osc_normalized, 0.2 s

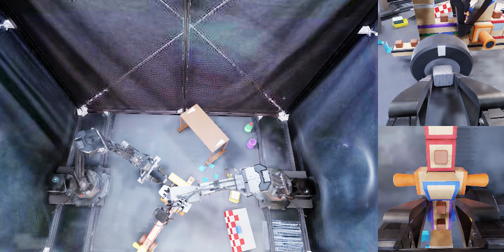R -74 28 80, 2 -1 -100, 56 83 0, 31. L 21 91 55, -53 -80 -26, -83 56 -2, 26. Camera -228 6 1245, 42 -3 -91, 1 -100 3

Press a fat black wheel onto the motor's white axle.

[0.000, 0.000, 0.000, 0.000, 0.000, 0.000, 0.44, -0.005, -0.008, -0.014, 0.002, 0.004, -0.002, 0.60]
